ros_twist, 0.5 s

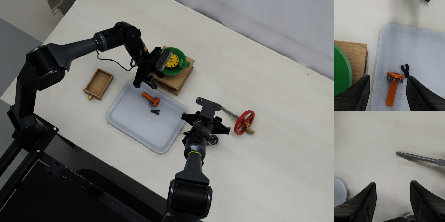R 362 -198 92, 59 4 -81, 20 -98 9, 38. L 363 19 144, -6 -49 -87, -99 -9 12, 43. Camera -31 -272 1307, 26 17 -95, 54 -84 0

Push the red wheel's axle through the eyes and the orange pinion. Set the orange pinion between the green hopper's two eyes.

right_twist: {linear: {x: 0.006, y: -0.081, z: 0.001}, angular: {x: -0.30, y: -0.05, z: -0.42}}
right_gripper: {position: 0.026}
left_twist: {linear: {x: -0.039, y: 0.017, z: -0.073}, angular: {x: 0.51, y: -0.06, z: -0.10}}
left_gripper: {position: 0.038}
